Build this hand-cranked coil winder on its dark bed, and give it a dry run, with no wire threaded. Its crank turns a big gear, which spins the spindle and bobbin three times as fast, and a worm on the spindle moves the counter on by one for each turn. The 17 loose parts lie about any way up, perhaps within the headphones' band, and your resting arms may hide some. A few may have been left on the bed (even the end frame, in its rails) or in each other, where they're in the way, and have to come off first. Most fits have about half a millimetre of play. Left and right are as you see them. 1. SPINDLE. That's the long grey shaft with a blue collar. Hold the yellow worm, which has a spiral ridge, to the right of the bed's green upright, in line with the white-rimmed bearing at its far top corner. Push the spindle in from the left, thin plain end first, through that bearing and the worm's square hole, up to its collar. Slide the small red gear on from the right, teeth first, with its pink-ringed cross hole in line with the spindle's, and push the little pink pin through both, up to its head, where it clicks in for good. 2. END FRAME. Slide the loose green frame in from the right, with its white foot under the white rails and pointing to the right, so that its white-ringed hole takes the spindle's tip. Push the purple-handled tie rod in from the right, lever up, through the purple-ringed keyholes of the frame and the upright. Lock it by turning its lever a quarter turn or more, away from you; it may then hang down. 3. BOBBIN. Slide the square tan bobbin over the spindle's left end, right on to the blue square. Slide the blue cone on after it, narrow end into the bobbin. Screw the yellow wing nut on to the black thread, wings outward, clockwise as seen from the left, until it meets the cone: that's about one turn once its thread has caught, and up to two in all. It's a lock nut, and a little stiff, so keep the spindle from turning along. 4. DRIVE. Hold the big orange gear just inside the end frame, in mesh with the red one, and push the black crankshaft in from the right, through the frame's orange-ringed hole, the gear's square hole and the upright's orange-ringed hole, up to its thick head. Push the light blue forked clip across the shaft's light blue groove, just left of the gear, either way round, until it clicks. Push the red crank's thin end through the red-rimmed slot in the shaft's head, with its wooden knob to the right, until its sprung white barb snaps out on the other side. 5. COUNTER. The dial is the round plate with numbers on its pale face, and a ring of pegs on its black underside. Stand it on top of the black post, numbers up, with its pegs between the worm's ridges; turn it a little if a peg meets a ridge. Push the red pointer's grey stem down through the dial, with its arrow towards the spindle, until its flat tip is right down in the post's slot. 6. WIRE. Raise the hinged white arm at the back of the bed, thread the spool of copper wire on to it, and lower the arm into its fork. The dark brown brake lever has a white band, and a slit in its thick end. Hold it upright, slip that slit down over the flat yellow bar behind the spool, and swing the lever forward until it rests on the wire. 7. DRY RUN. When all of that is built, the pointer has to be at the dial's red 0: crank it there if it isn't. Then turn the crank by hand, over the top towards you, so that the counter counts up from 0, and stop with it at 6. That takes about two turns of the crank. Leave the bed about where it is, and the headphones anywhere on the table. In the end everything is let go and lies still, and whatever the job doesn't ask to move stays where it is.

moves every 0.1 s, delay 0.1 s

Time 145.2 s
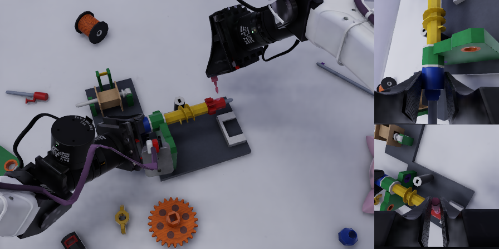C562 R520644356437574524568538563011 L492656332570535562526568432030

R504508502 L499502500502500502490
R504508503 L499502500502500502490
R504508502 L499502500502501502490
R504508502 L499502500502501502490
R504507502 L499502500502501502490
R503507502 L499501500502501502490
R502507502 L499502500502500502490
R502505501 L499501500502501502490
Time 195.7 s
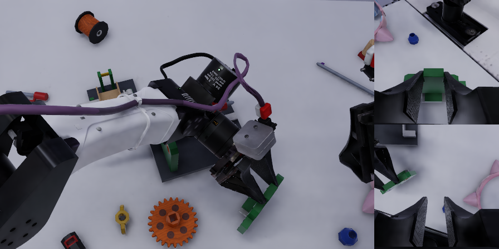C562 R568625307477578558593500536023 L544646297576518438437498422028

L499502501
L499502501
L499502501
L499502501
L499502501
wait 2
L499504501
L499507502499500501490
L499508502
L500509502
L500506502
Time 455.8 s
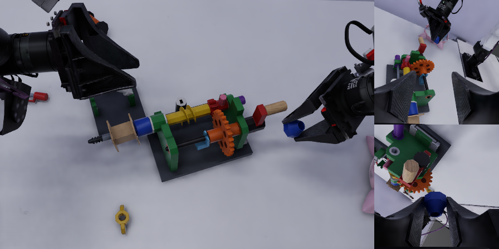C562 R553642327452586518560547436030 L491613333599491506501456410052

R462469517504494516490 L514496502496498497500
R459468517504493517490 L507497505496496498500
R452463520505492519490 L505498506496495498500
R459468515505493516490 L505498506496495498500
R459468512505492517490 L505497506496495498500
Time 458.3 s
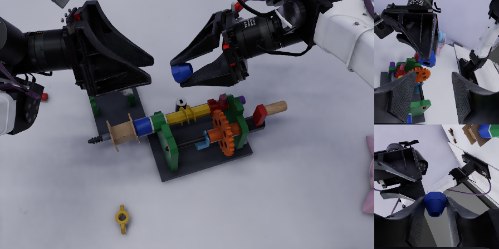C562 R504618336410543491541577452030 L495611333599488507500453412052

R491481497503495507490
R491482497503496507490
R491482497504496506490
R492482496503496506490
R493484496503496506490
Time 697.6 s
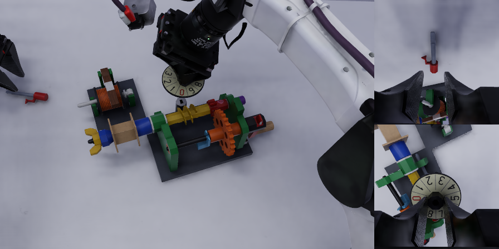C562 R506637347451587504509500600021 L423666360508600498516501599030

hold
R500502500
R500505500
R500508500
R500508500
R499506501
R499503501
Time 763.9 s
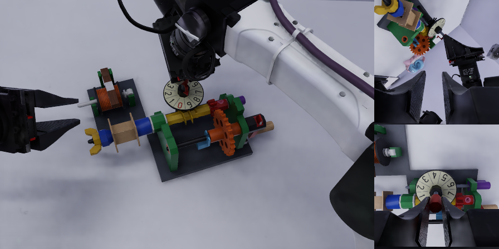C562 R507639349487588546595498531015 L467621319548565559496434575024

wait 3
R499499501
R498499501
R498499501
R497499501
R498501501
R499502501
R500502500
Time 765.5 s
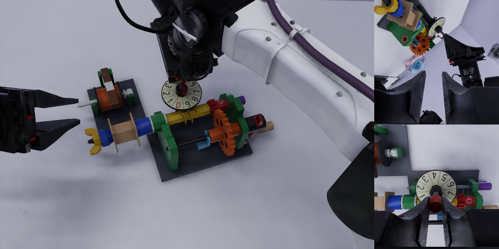C562 R507639349486588546595498531015 L467621319548565559496434575024

hold
R500500500
R500501500
R500502500
R500503500
R500504501
R499504501
R499505501
R499506501
R499506501
R499506501
R499506501
R499506501
R499506501
R500506500
R501506499
R501504499
R500500500
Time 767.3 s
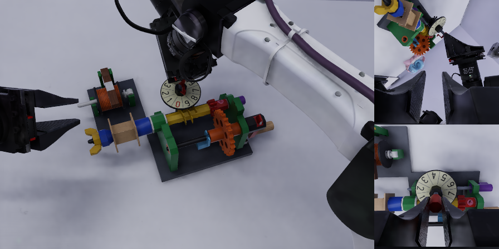C562 R506640349486588546595499531015 L467621319548565559496434575024

hold
R500499500
hold
R501499500
hold
R501499499
R501499499
R502499499
R502499499
R502499499
R502499499
R502499499
R503499498
R503499498
R503500498
R503500498
R503500498
R502499498
R502499498
R502499498
R502499498
R501496499
R500497498
R500500500
hold
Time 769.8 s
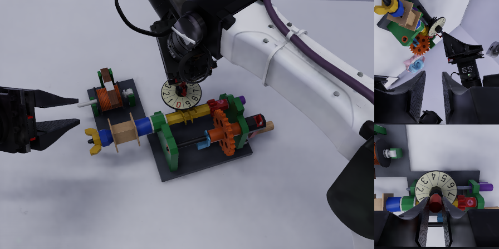C562 R507641349487588546595498531015 L467621319548565559496434575024

hold
R500497500
R500497500
R500497500
R500497500
R500497500
R500497500
R500497500
R500497500
R500497500
R500497500
R500497500
R500498500
R500498500
R500498500
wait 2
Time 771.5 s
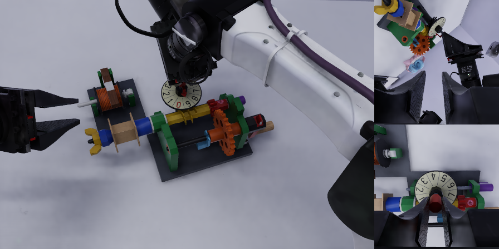C562 R507641349487588546595498531015 L467621319548565559496434575024

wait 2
R500502500
R501503499
R501505499500500501490
R502507498
R502508498501499501490
R502510499
R502512499
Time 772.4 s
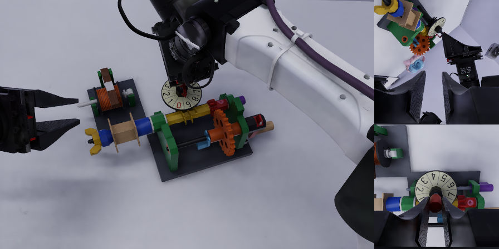C562 R507641348485587548595499531015 L467621319548565559496434575024

R501513500
R501515500
R501514499
R501515499
R502515499
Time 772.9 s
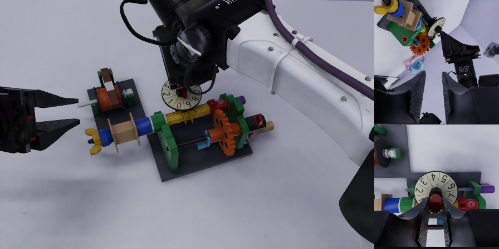C562 R507642348485586548595499532015 L467621319548565559496434575024

R502513499
R502510499
R502509499
R502508499
R502508499
R502508499
R502508499
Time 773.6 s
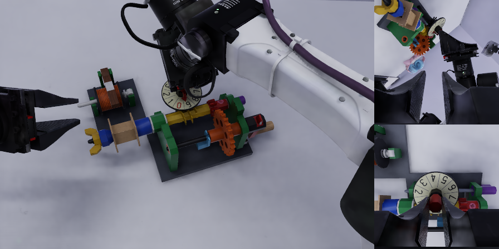C562 R507644348484586548595499532015 L467621319548565559496434575024

R502508499
R502508499
R502507499497500499490
R501507499497500499490
R500500500500500500490
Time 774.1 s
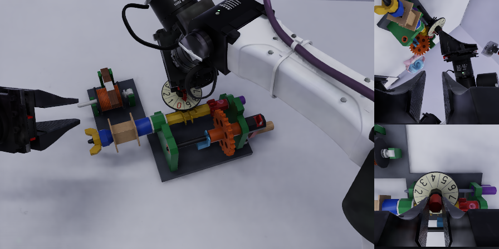C562 R507644348484586548595500532015 L467621319548565559496434575024

hold
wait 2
R500500500500500500514
R500500500500500500513
R500500500500500500512
R499497503
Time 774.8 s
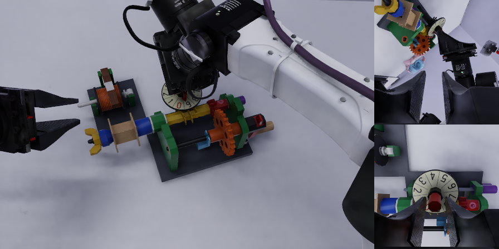C562 R508645347484587547595500532027 L467621319548565559496434575024

R497495505
R497495505
R497495505
R497495505
R497495505
R497495505
R497495504
R498496504
R498496503
R499497503
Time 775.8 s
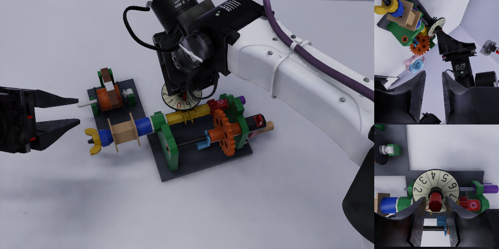C562 R507645347484587547595500533027 L467621319548565559496434575024

R499497502
R500498501
hold
hold
hold
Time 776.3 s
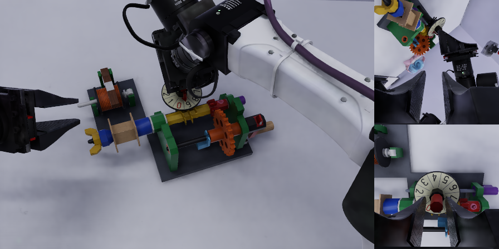C562 R507644348483586548595501533027 L467621319548565559496434575024

R504487492
R507474484
R514462482498495497500
R521452480496490494500
R527455484494484492514
R534468485490479489514
R540489484487476487511
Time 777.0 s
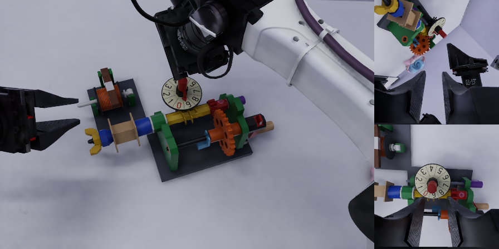C562 R510630347482586548592497540036 L467621319548565559496434575024

R540504483485473486500
R536519482483471487500
R532524482483469489500
R528525485483468492500
R526526486484468494500
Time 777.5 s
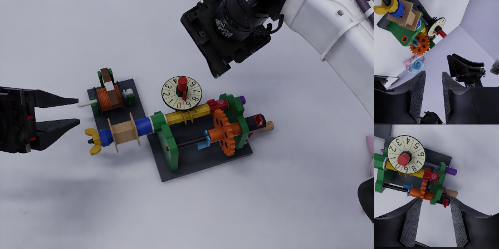C562 R525627346482592534577492564042 L467621319548565559496434575024

R525529486484468496500
R524530485484467498500
R523532482484467500500
R523534480483467501500
R521534479483467503500
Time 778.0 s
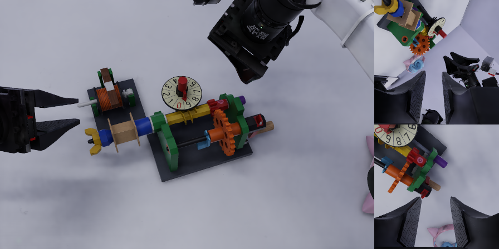C562 R536631347477595519551495586042 L467621319548565559496434575024

R519532479484467506500
R517532479485468509500
R515533477486468511500
R513533477487469513500
R510532477488469515500
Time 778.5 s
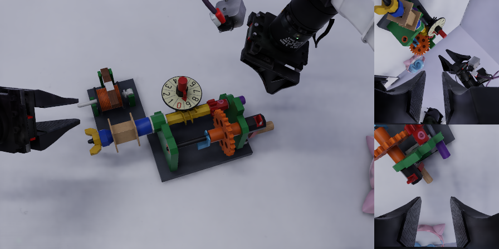C562 R546638346468595504519503598042 L467621319548565559496434575024

R507532477490471517500
R506533477491472519500
R503538477492474520500
R500538480494477520500
R496536482495481519500
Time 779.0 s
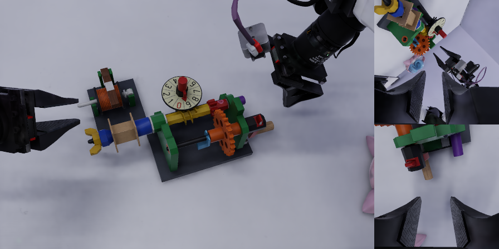C562 R553647344456589490488505599042 L467621319548565559496434575024

R492528484494487515500
R490524484494490514500
R490521483494493512500
R492522481493494511500
R493521481492496510500
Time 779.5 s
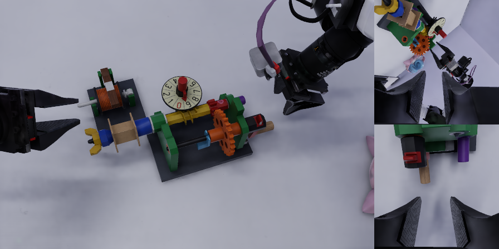C562 R554654344448584487473498596042 L467621319548565559496434575024

R493519482492497510500
R493519482491497510500
R493520480491497509500
R493519480490498509500
R493516479490499508500
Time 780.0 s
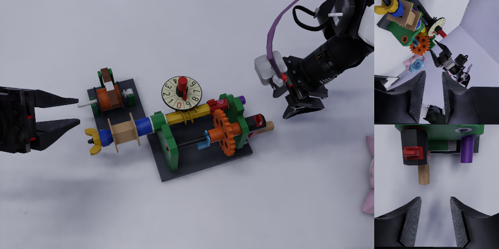C562 R555658344445582486468494595042 L467621319548565559496434575024

R492512480490500507500
R492511480489500506500
R492510480489500506500
R492509479489501506500
R492509479489501506500
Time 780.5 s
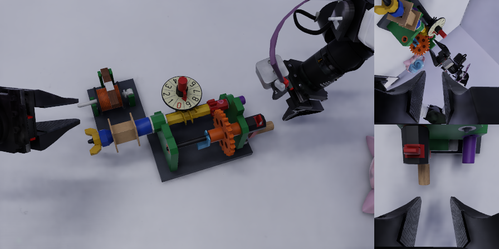C562 R555659344444581486467493594042 L467621319548565559496434575024

R493509481489501505500
R495505486491501504500
R497501491494500502500
R499498494
R500497497
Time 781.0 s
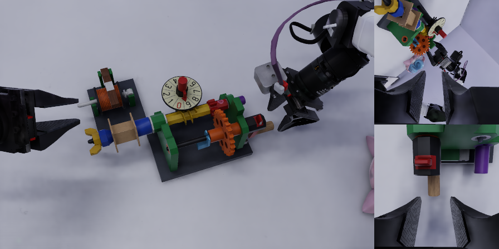C562 R553662339440577479467500595042 L467621319548565559496434575024

R500498500
R500498501
R501499502
R501499502
R500499502
R500499502
R501499502
R500499502
R500499502
R500499502
R501499502
R501499502
R500499502
R500499502
R497504501502500499492
R495508500502500499492
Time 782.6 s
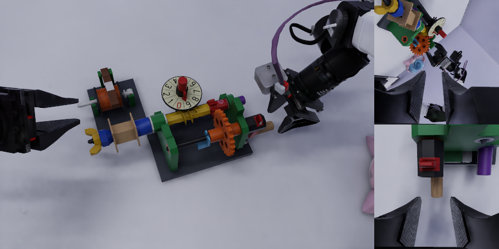C562 R553662338439576478467502594041 L467621319548565559496434575024

R495509500502501499494
R494511497
R493510496
R491509495
R493506495
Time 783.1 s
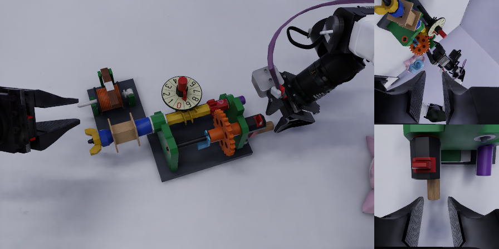C562 R552665339439577480468500595034 L467621319548565559496434575024

R493506495
R493506496
R492507495
R493505495
R495504495
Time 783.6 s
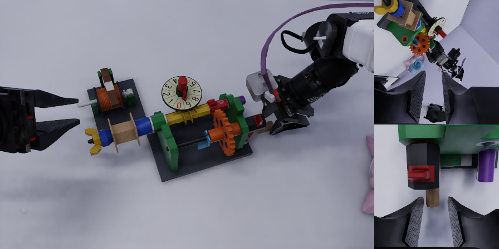C562 R550667339440577480468499595034 L467621319548565559496434575024

R496502496
R497501495
R497501494
R497501494
R497500495
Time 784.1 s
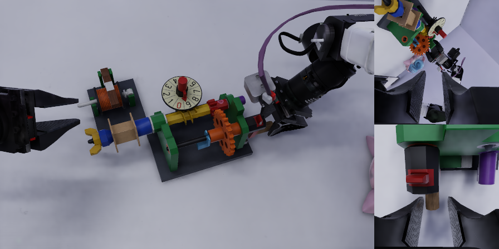C562 R550668338440577480468500595034 L467621319548565559496434575024

R498498499
R499498500
hold
hold
hold
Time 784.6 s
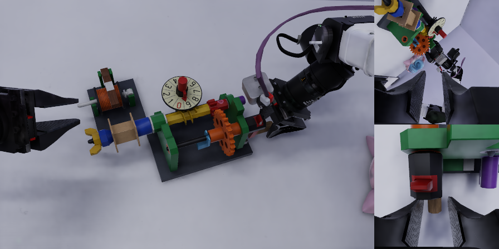C562 R549668338440577480468500595034 L467621319548565559496434575024

hold
R501500500500499500466
R501500500500499500466
R501500500500499500479
R501500500500500500483
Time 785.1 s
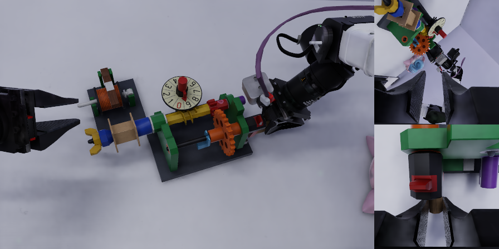C562 R549668338440577480468500595018 L467621319548565559496434575024

R501500500500500500483
R500500500500500500483
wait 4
R498498507
R495495515
R493488521
R491485524
R492482517497500501490
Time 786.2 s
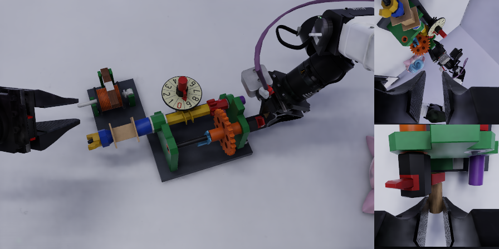C562 R548665342440578482468497595018 L467621319548565559496434575024

R494480511496500500490
R496479504495500500490
R497479500495501500490
R499479495496501501490
R501480491496501501490
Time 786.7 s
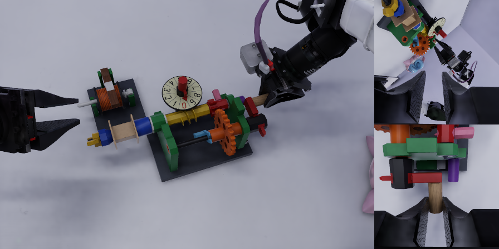C562 R547656346440578482467497594018 L467621319548565559496434575024

R500485492497501501490
R500487493497501501490
R500488493497501501490
R500488494497501501490
R500489494497501501490
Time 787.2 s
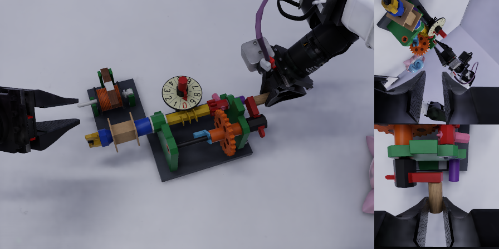C562 R547654346440578481467498594018 L467621319548565559496434575024

R500489494497501501490
R500491494
R499493495
R499496497
R499499498
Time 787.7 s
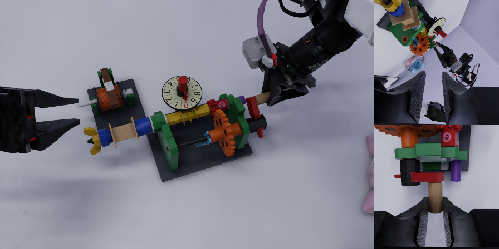C562 R547652345440578480467499594018 L467621319548565559496434575024

hold
R498502500
R498501500
R498502500
R499502500
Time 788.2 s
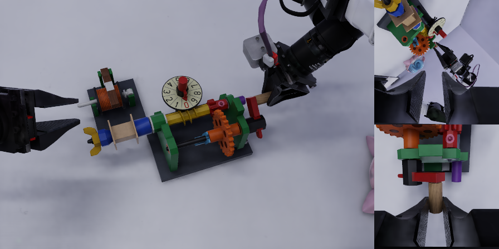C562 R547651344440577480467499594018 L467621319548565559496434575024

R499502500
R500502501
R500502501
R500502501
R499502500
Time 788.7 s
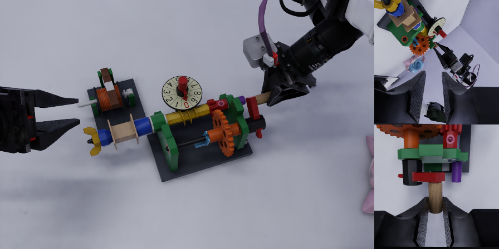C562 R546651344440577480467499594018 L467621319548565559496434575024

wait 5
R503495493
R505489485
R509488475
R511486466
R513494460
R513505458496498498490
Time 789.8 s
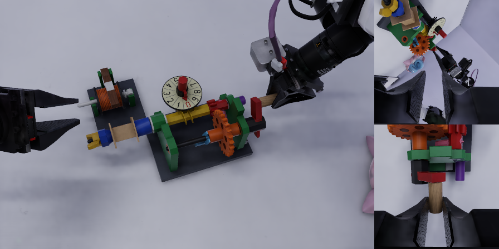C562 R548647340438577483469496595018 L467621319548565559496434575024

R513518464496498498490
R511527471498498498490
R507532484
R504532495505497499490
R501530505506497499490
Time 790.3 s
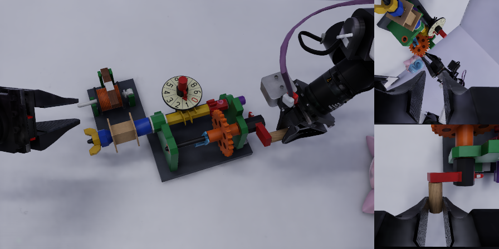C562 R552655326439576477470504595018 L467621319548565559496434575024

R499531510505498499490
R497530517504498499490
R494532524503498499490
R491529533503498499490
R488521539504498499490
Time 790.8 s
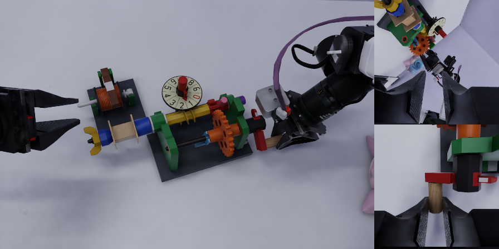C562 R552664328438576478469502595018 L467621319548565559496434575024

R488509540503499499490
R487500541504499499490
R488488537504499499490
R489480533503499499490
R492473523
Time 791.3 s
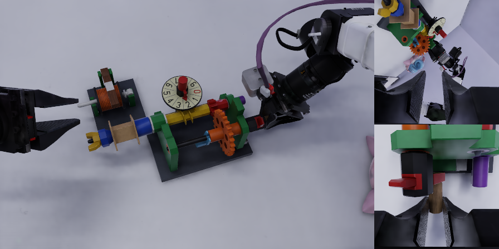C562 R548666341439576479468500595018 L467621319548565559496434575024

R494470514
R498470503
R500470496
R503473487
R506473481
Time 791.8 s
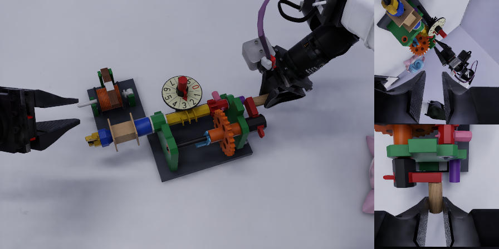C562 R546655346438576480469500595018 L467621319548565559496434575024

R509474473
R512476464
R514488459
R515501458497499497490
R514516464497498497490
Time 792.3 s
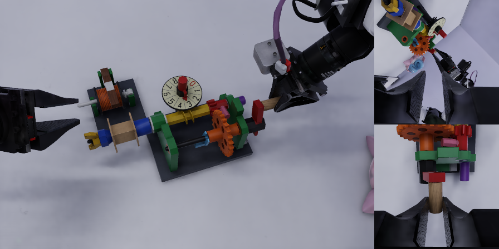C562 R549647337438576482469497595018 L467621319548565559496434575024

R512525471499498497490
R508531483501497498490
R506532493505497499490
R503531503506497499490
R501532508505498499490
